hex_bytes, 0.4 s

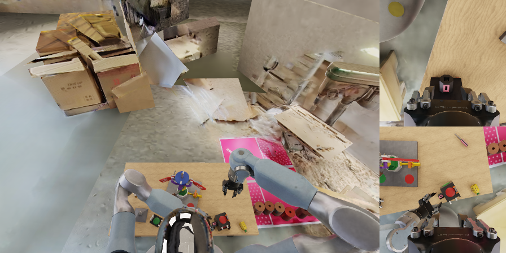R 213 912 379, 0 100 -5, 98 -1 -20, 35. L 170 1257 348, 48 87 16, -32 0 95, 52. Camera 1676, 2 74 68, 100 -2 0

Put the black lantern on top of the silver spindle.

800800800800800800A7E8057FB8CF7EE7FE7EC839
